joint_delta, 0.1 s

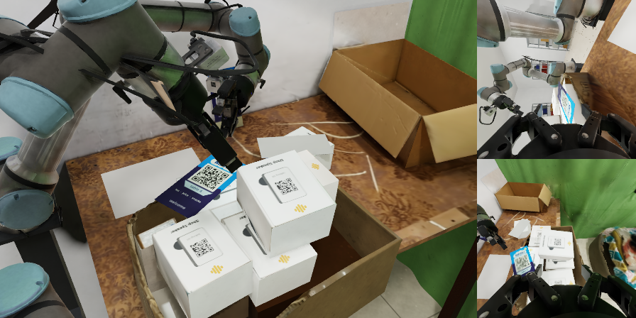R joints -72 -53 -112 -77 81 -165, 372 -285 436, 50 0 -87, 0 -100 1, 87. L joints -81 -128 -66 -152 57 81, 490 18 267, -71 -68 -19, 13 15 -98, 87. Camera 149 -797 854, 35 71 -61, 90 -44 0

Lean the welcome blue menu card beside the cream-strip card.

L497487496465469537501
